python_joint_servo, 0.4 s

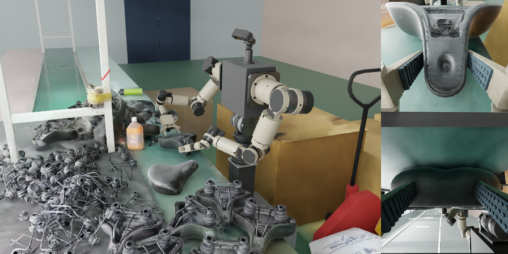R joints 123 -71 87 66 78 -101 -86, 324 -350 38, -3 86 -51, -100 -4 0, 76. L joints -98 -109 150 -76 -35 43 43, 314 -131 44, 2 -89 -45, -100 -2 1, 58. Camera 948 1674 884, -32 -88 -34, -94 34 0
right.servo_j([2.143, -1.231, 1.517, 1.151, 1.364, -1.764, -1.508])
right.gripper.move(0.076)
left.servo_j([-1.708, -1.897, 2.609, -1.332, -0.614, 0.744, 0.744])
left.gripper.move(0.058)

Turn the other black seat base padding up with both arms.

right.servo_j([2.141, -1.238, 1.515, 1.156, 1.362, -1.760, -1.500])
left.servo_j([-1.707, -1.899, 2.608, -1.332, -0.613, 0.745, 0.745])
left.gripper.move(0.018)
